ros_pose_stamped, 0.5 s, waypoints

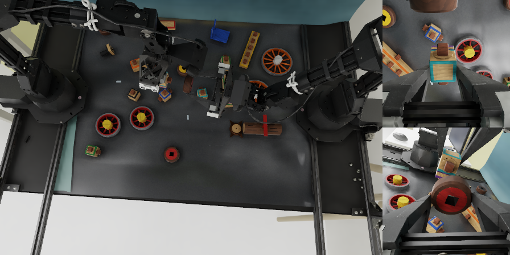R -2 -3 184, 17 99 -1, 91 -15 38, 51. L 5 87 213, 0 0 -100, -98 18 0, 30. Camera -307 -14 811, 27 1 -96, 7 -100 1
right_pose: {position: {x: -0.0022, y: -0.0031, z: 0.1844}, orientation: {x: -0.444, y: -0.557, z: -0.615, w: 0.339}}
right_gripper: {position: 0.0510}
left_pose: {position: {x: 0.0048, y: 0.0871, z: 0.2130}, orientation: {x: 0.641, y: -0.767, z: -0.003, w: 0.000}}
left_gripper: {position: 0.0305}

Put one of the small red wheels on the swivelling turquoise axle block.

right_pose: {position: {x: -0.0031, y: 0.0019, z: 0.1857}, orientation: {x: -0.442, y: -0.550, z: -0.620, w: 0.343}}
right_gripper: {position: 0.0095}
left_pose: {position: {x: 0.0047, y: 0.0872, z: 0.2127}, orientation: {x: 0.641, y: -0.767, z: -0.003, w: 0.000}}
left_gripper: {position: 0.0000}
